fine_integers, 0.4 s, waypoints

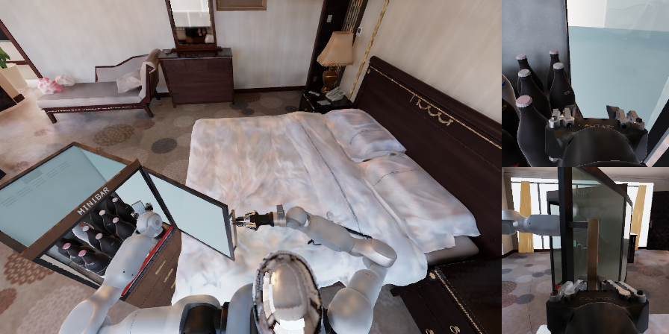R 385 153 419, -3 99 -14, 100 3 0, 17. L 513 682 328, 61 59 -54, 70 -71 1, 56. Camera -68 73 1261, 70 0 -72, 1 -100 1
38537,15255,41938,-12909,-13250,-11220,1720,51338,68239,32813,-22925,-9420,-12668,5611

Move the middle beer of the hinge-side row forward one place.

39120,14927,42039,-13004,-13217,-11349,0,53736,82509,34088,-22469,-10034,-12194,5561
